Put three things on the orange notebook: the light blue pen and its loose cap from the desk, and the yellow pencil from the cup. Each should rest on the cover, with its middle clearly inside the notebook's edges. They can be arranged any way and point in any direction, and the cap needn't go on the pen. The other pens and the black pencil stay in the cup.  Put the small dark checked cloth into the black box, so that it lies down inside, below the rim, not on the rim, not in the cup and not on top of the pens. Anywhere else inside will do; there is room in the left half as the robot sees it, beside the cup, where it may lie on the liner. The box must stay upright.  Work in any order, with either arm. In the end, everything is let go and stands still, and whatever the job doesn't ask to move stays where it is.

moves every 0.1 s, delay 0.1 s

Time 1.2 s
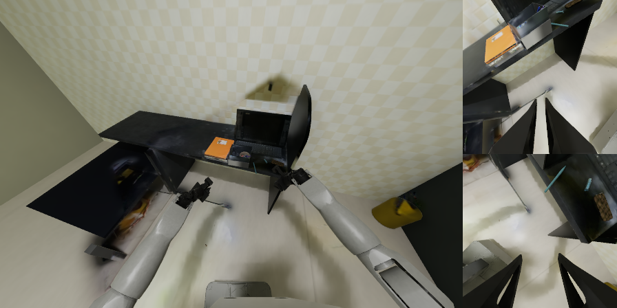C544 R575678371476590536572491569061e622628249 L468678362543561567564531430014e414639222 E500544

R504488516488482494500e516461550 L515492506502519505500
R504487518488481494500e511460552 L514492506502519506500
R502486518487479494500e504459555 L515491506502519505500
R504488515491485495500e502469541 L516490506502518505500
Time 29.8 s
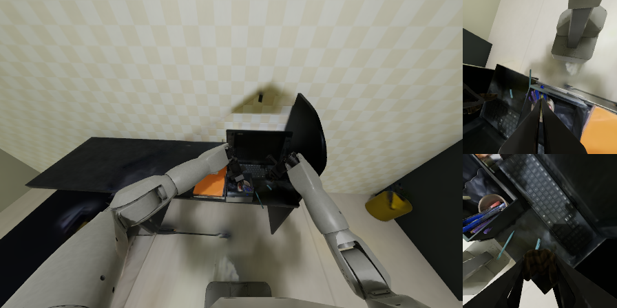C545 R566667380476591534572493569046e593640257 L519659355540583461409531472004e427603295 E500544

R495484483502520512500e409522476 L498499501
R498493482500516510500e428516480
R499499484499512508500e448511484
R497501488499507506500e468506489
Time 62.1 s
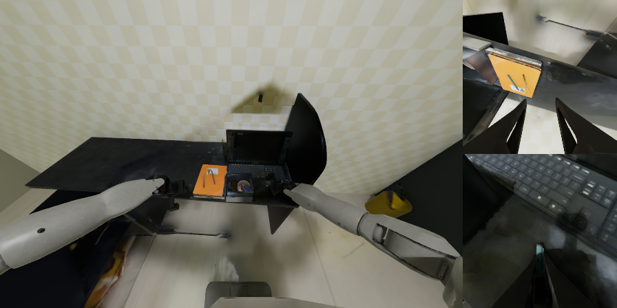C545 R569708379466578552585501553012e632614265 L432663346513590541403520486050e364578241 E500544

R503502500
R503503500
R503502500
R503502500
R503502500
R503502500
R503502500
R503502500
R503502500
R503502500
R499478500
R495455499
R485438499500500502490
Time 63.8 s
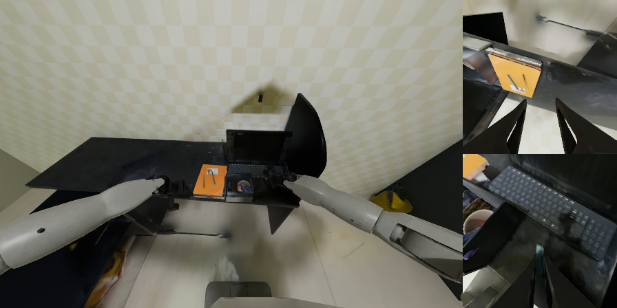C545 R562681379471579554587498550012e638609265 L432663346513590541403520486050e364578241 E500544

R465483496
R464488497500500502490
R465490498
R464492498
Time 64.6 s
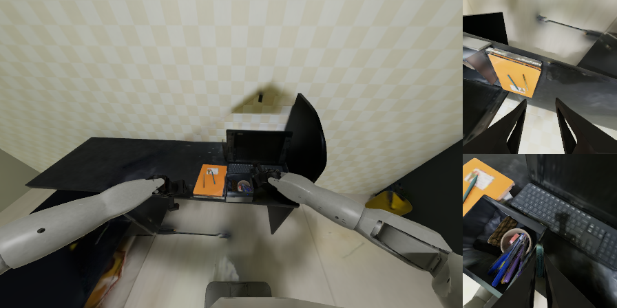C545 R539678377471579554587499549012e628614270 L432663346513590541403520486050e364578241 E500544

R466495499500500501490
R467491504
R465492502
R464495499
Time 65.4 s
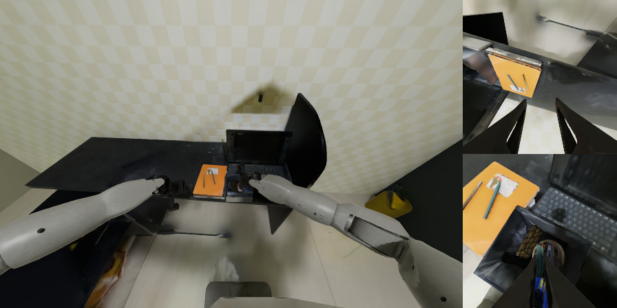C545 R514679374473580553588499548012e612618278 L432663346513590541403520486050e364578241 E500544

R464493500
R464495498
R466496499e478499512
R466497499500501501490e478498513
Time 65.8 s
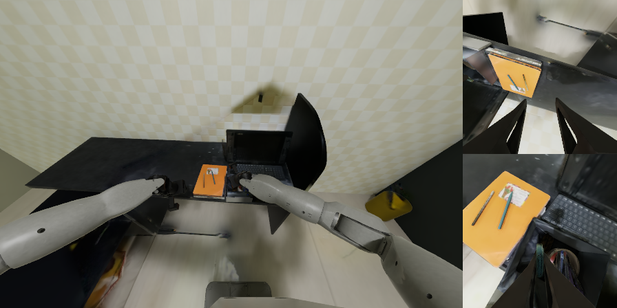C545 R502678374472580554588499547012e603620281 L432663346513590541403520486050e364578241 E500544

R466494501
R465492501
R464493500
R465494499
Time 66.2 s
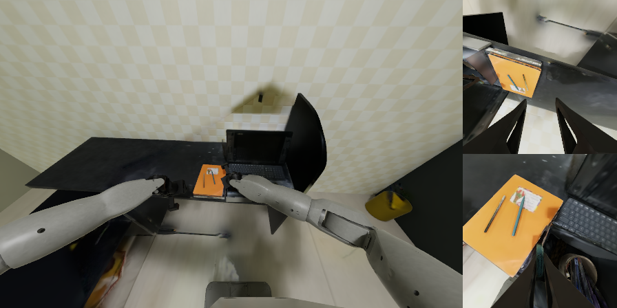C545 R491678374473580554589498546012e594621284 L432663346513590541403520486050e364578241 E500544

R466495499
R465494499500501502490
R465495499
R464496498e472497507
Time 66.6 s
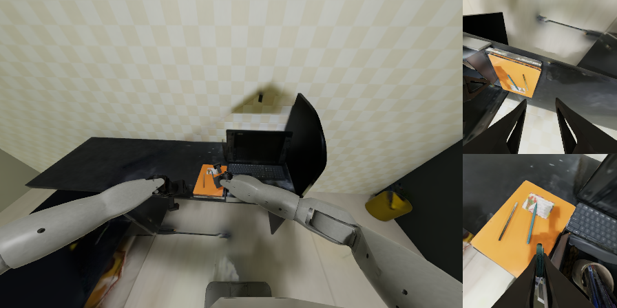C545 R481678374474579555589498545012e585622285 L432663346513590541403520486050e364578241 E500544

R464497498e472497507
R467500500
R469503501500501502490
R477511500
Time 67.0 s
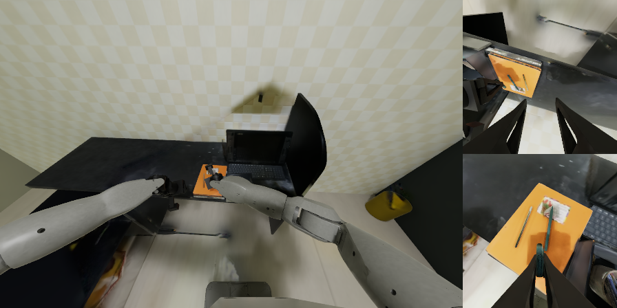C545 R469680373474580554590499544012e575622287 L432663346513590541403520486050e364578241 E500544

R485517499
R493515500
R499513502
R499511501
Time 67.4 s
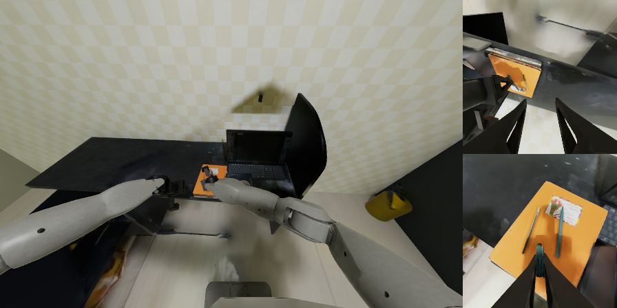C545 R463685373474579555590499544012e568622286 L432663346513590541403520486050e364578241 E500544

R498510500
R496508499
R496506499
R498504500
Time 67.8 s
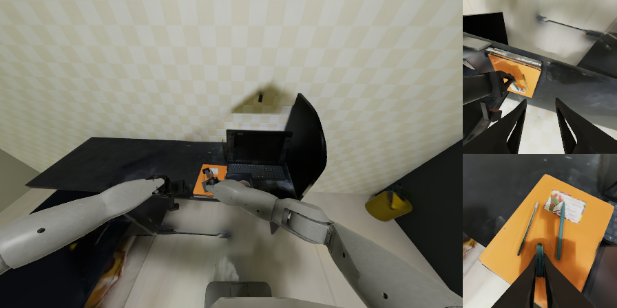C545 R464690373474579555590499544012e567623286 L432663346513590541403520486050e364578241 E500544

R498505500
R498506500
R497504500
R497500500
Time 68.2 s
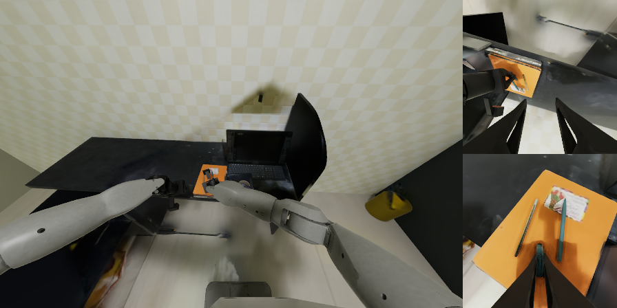C545 R464693373474579555590499544012e566623285 L432663346513590541403520486050e364578241 E500544

R497498500
R498497500500500501515
R497497500500500501515
R497497500500500501513
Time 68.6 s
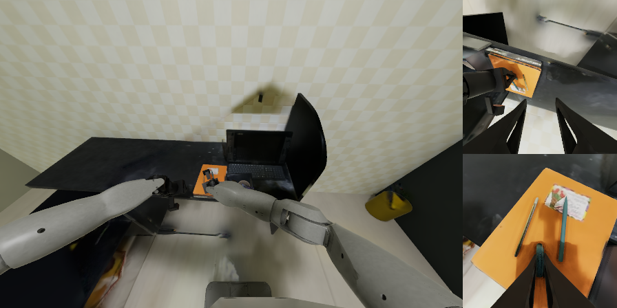C545 R464693373474579555590499544024e566623285 L432663346513590541403520486050e364578241 E500544

R498498500
hold
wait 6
R500479500
R500459499
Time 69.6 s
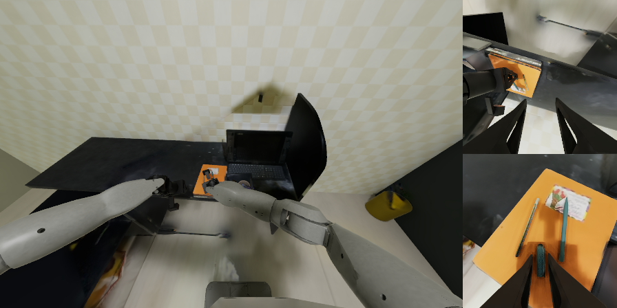C545 R463691372474579555590499543025e567623285 L432663346513590541403520486050e364578241 E500544

R501450489500500501535
R508450486501500500535
R511467480500500500522
R510480480499500500505
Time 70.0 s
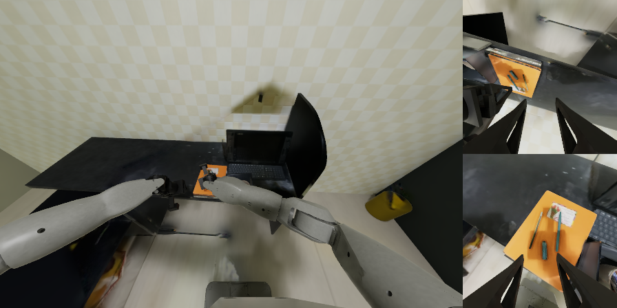C545 R462672369473578556590500543057e572623286 L432663346513590541403520486050e364578241 E500544

R508489478
R507490478
R507487479
R507485481
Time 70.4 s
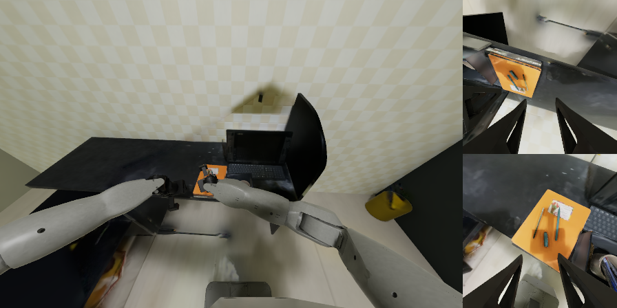C545 R464666360473579555590500543059e577624284 L432663346513590541403520486050e364578241 E500544

R507486481
R507487481
R505493488e500515482
R503502493
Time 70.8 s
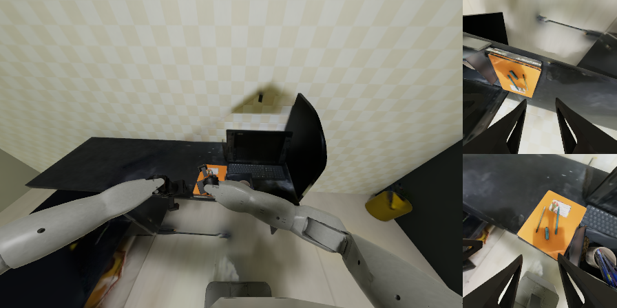C545 R467658354472578556590501543059e579627280 L433663346513590541403521486050e364578241 E500544

R501507494
hold
hold
hold
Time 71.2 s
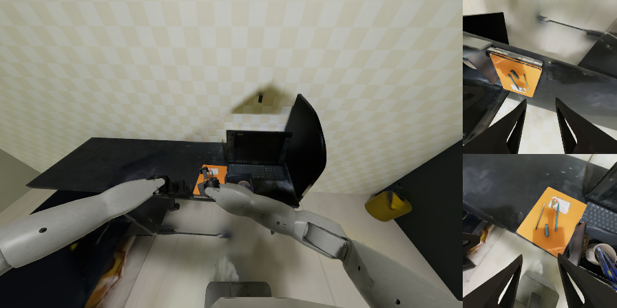C544 R467664351473579555590501543059e579632275 L433666345514590541403521487050e364580240 E500544

hold
hold
hold
hold
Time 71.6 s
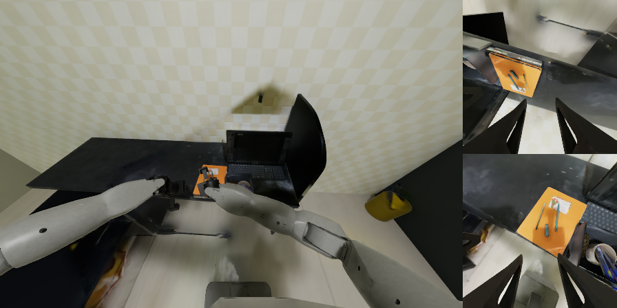C544 R467664351473579555590501543059e579632275 L433666345514590541403521487050e364580240 E500544

hold
hold
hold
hold
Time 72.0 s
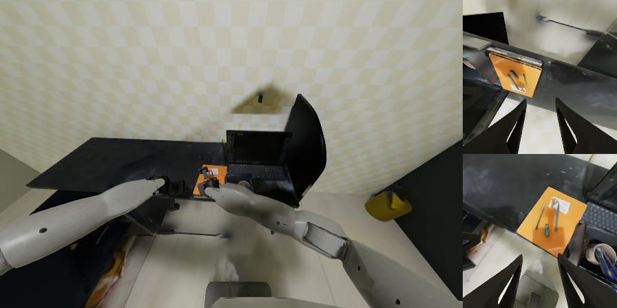C544 R467664351473579555590501543059e579632275 L433666345514590541403521487050e364580240 E500544

hold
hold
hold
hold
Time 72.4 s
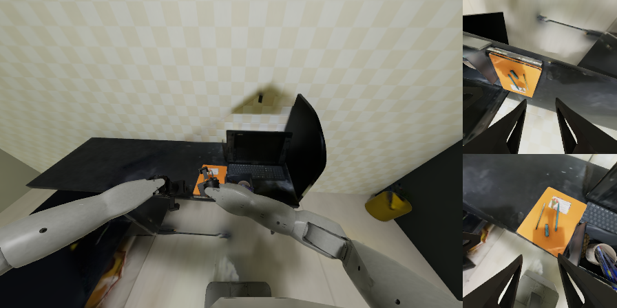C544 R467664351473579555590501543059e579632275 L433666345514590541403521487050e364580240 E500544

done
